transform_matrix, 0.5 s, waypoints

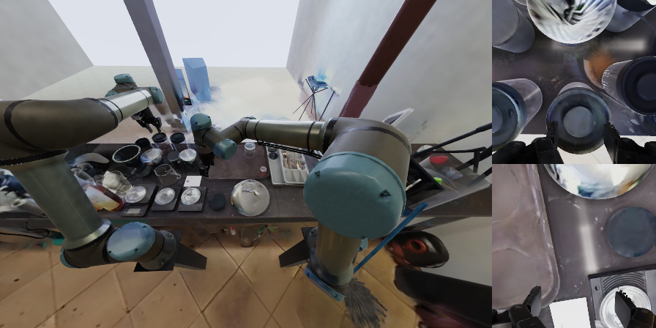R 338 173 162, 3 10 -99, -97 22 -1, 77. L 654 568 185, 0 0 -100, 0 100 0, 51. Camera -115 -1 755, 64 -3 -77, -3 -100 2
right matrix: -0.220 -0.975 0.032 0.338 -0.970 0.222 0.096 0.173 -0.100 -0.010 -0.995 0.162; gripper: 0.077
left matrix: -1.000 0.004 0.002 0.654 0.004 1.000 -0.004 0.568 -0.002 -0.004 -1.000 0.185; gripper: 0.051

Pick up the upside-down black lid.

right matrix: -0.135 -0.991 -0.001 0.223 -0.991 0.135 -0.010 0.173 0.010 0.000 -1.000 0.089
left matrix: -1.000 0.004 0.001 0.654 0.004 1.000 -0.004 0.568 -0.001 -0.004 -1.000 0.185
